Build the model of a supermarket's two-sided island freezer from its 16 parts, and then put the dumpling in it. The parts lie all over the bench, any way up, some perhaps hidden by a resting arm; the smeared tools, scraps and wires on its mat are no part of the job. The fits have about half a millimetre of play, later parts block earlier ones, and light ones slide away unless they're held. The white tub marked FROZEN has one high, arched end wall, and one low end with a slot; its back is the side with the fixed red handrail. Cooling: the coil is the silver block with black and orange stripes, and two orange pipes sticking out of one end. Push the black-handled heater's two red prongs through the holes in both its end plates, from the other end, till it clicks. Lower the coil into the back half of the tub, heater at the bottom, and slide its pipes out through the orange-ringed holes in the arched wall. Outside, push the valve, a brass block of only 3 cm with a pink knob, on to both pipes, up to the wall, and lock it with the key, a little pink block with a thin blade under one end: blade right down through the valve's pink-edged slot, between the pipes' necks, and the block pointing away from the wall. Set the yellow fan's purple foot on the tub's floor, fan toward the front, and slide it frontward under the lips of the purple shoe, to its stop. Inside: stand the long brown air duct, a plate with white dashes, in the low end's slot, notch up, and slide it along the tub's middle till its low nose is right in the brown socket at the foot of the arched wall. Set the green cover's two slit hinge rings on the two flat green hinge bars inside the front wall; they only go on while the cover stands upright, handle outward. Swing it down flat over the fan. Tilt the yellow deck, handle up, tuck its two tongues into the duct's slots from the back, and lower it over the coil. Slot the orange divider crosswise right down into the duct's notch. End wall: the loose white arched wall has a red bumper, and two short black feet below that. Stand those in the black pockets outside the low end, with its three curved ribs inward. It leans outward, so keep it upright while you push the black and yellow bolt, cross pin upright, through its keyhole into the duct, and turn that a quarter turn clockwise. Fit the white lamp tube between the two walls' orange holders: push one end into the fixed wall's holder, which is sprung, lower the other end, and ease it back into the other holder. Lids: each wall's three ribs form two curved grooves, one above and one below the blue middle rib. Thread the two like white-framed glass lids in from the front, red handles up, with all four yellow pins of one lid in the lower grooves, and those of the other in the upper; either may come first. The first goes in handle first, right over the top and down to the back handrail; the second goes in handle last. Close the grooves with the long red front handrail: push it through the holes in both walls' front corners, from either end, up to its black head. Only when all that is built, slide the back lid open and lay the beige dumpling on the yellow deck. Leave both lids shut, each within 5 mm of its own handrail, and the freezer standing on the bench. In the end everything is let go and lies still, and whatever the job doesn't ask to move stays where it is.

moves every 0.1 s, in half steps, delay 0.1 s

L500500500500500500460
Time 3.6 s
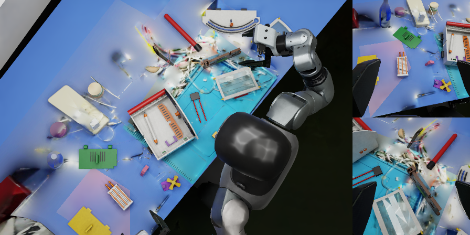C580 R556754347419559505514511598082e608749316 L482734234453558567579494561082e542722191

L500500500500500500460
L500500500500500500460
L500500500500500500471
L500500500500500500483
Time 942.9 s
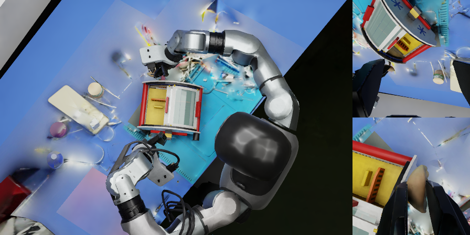C580 R492774337451581468480526595017e553728340 L490750280510591540422532446073e492708225

R496478464498492494490
R494478466499492496490
R497484473498494497490
R497488473498496497490
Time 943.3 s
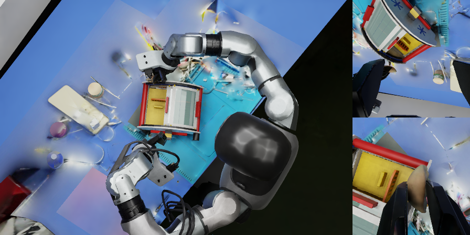C580 R492771332456583466477527594017e550726339 L490750280510591540422532446073e492708225

R496486469499494496490
R494484463499494496490
R494482463499494496490
R496484462498494494490
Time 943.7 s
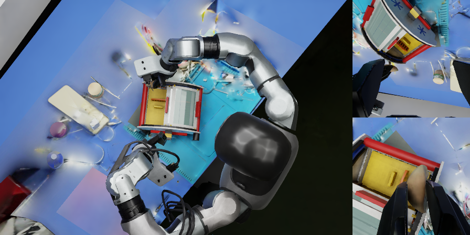C580 R492769327460584464476528593017e548725338 L490750280510591540422532446073e492708225

R494482463500492493490
R496484464500494493490
R499488477499496496490
R499494474501496494490
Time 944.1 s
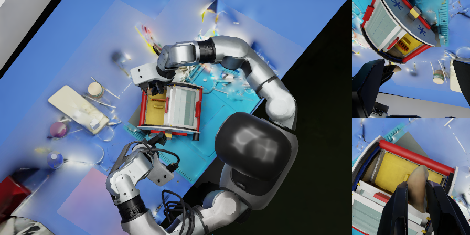C580 R491767321466587463473529592017e544723335 L490750280510591540422532446073e492708225

R496494469501494494490
R496494464502492492490e478478481
R496496469502494492490e479476483
R499500469502494492490
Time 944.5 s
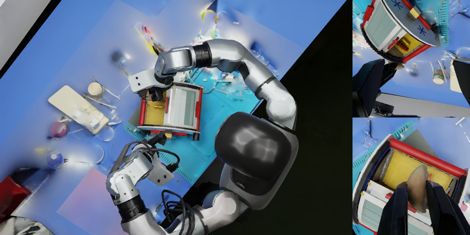C580 R491766316471589464471528592017e541722333 L490750280510591540422532446073e492708225

R500502471500496493490
R498498475503496493490
R497496478501496494490
R497496485
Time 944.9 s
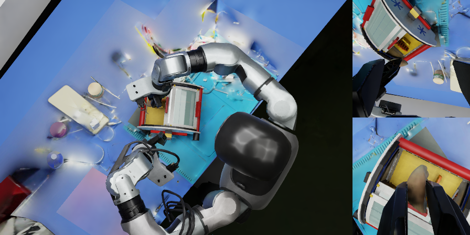C580 R491767312476590464470528591017e538720331 L490750280510591540422532446073e492708225

R499502488502498496490
R498504489504496495490e489482488
R497506488504496495490e487480484
R498508489502498496490
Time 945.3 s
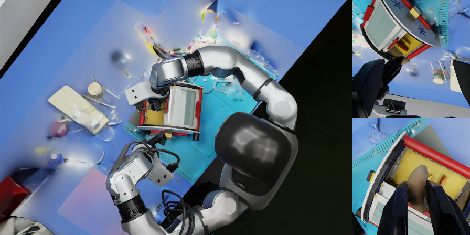C580 R491767310480592466469527591017e536719328 L490750280510591540422532446073e492708225

R498510489501498494490
R496506491
R496504493503498498490
R495502496
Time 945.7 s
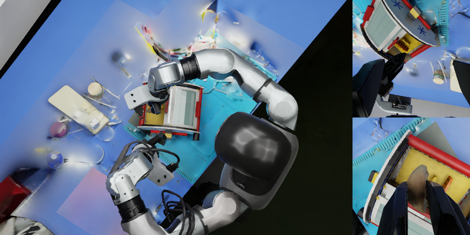C580 R492769308483592466469528591017e535718327 L490750280510591540422532446073e492708225

R495504496503498498490
R496504498503498498490
R496504498505498497490
R495502496e491486487
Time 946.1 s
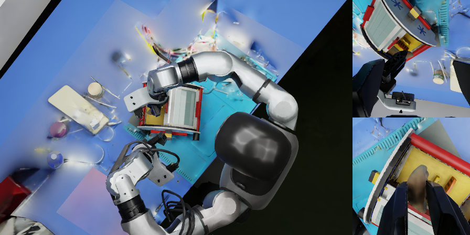C580 R492771307486593466468528591017e533718325 L490750280510591540422532446073e492708225

R493502497504498499490e492484484
R496504493501498497490
R497506495
R497502495501498497490
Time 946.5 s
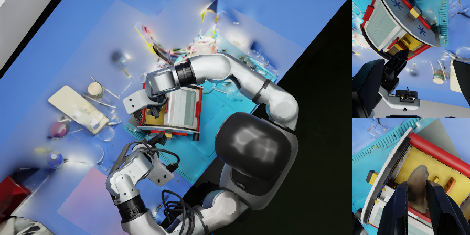C580 R491772307488594469467526591017e532716323 L490750280510591540422532446073e492708225

R496498498
R496498501
R495496503
R494496502
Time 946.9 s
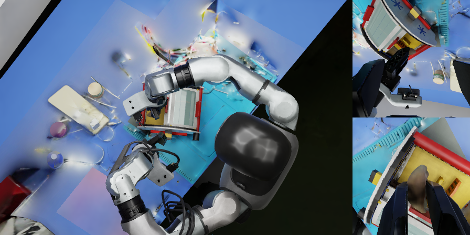C580 R492772306490594468467528590017e531716322 L490750280510591540422532446073e492708225

R494496502
R494496502
R494496502
R494496502
R494496502
R494496502
R494496502
R497496502
R497496502
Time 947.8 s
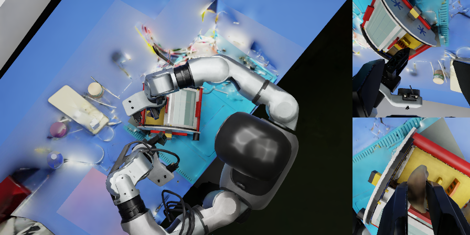C580 R491772306490594468467527590017e531716322 L490750280510591540422532446073e492708225

R497496502
R497496502
R497498502
R497498502
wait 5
R498510501
R498522501
R501524502
R501526502
R501526502
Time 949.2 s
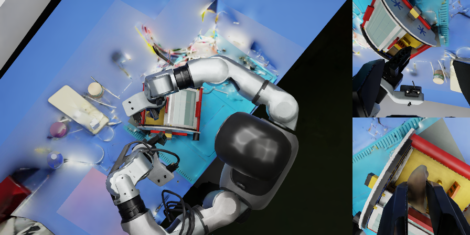C580 R491774306489594468467527590017e531718321 L490750280510591540422532446073e492708225

R501526502
R501524502
R502522499
R503522501
